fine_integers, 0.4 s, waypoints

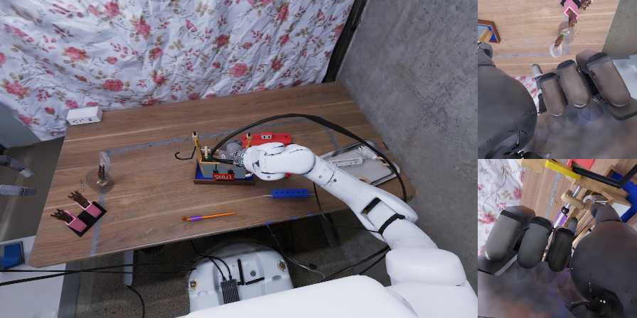R 528 -49 164, 58 -41 -70, -57 -82 0, 25, tips -45 -138 236, -44 -173 239, -20 -140 138, -1 -141 133, 16 -150 128. L 360 444 424, -8 -37 -93, 81 52 -27, 59, tips -91 129 214, -93 203 219, -43 153 124, -25 150 119, -9 162 112. Camera 41 38 878, 56 -10 -83, -18 -98 0
52817,-4925,16398,25792,-8159,10773,2527,-4489,-13770,23587,-4430,-17319,23948,-1959,-13983,13807,-87,-14144,13267,1591,-14956,12829,36048,44391,42414,13858,26484,-5610,5945,-9117,12855,21392,-9321,20304,21865,-4298,15282,12449,-2510,15021,11870,-868,16192,11157

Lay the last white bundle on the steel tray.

53927,-5968,14714,25783,-7978,10819,2443,-4519,-13715,23606,-4415,-17281,23934,-1963,-13990,13799,-83,-14136,13275,1591,-14956,12829,36049,44386,42417,13873,26499,-5599,5887,-9122,12844,21391,-9360,20383,21859,-4298,15281,12449,-2510,15021,11870,-868,16192,11157
